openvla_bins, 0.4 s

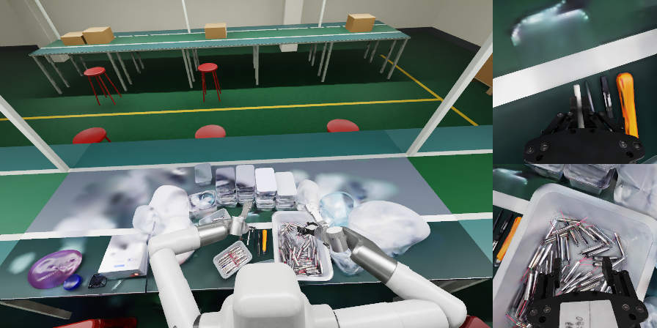R 289 310 1036, -22 8 97, 93 -29 24, 50. L 19 363 1174, 24 31 92, 96 7 -28, 6. Camera 1161, -3 -69 -72

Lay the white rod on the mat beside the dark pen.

128 128 128 128 128 128 181 129 147 147 129 128 128 0
